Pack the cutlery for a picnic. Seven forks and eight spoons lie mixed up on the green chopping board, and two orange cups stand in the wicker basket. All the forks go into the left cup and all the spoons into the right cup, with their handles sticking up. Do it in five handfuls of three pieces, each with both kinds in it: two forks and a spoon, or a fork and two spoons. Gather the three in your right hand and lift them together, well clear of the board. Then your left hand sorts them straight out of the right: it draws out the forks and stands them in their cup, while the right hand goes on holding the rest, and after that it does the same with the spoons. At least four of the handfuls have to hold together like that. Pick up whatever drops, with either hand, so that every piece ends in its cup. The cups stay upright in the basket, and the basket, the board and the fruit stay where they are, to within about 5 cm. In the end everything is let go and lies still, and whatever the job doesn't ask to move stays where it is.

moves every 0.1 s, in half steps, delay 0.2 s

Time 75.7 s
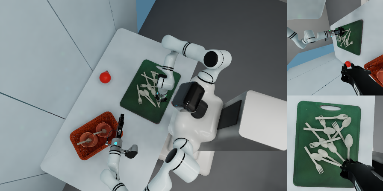C574 R528822334500600499596500471009e539717382 L469767297506537593471589466028e493702191

R502500495497470499492 L514494508507496491500
R499498496498480501492e516514503 L508496505504498494500
R499498498499460503492e513512501 L508496504504498494500
R506500493498432501492 L510496505506496493500
R502498493498432501492 L511496507508496493500
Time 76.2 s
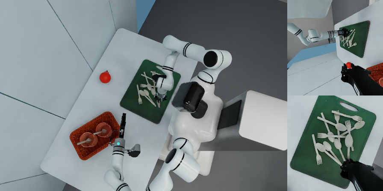C574 R528822334501600499600499504009e540719382 L471767298505533594478592469028e495705191

R494496496499466503492e499502498 L507496506505498496500
R497498497500492500492e511512502 L501498504
R504500494
R502500493
R500500496
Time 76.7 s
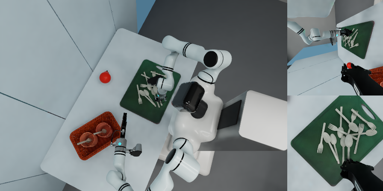C574 R528822334501600499594500534009e540719382 L473766299505530595481594471028e497707190

R500498496
R500498496
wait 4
R495504498
R490510497
R486516497501502502492e515528488
R485518495e520534484
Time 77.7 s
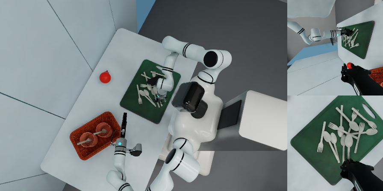C574 R528823333501600498594499534009e540720381 L473766299505530595481594472028e497707190

R496518495502502499492
R495514498
R495514498
R496514500e517522489
R498512501e522524492
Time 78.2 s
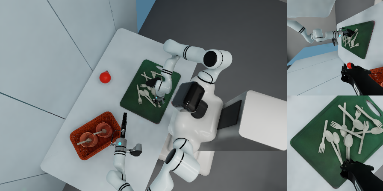C574 R525826332500600499594500534009e542724378 L473766299505530595481594472028e497707190

R505510502
R503506501502500499514
R499502503502500499509
R499502503500500500505
hold
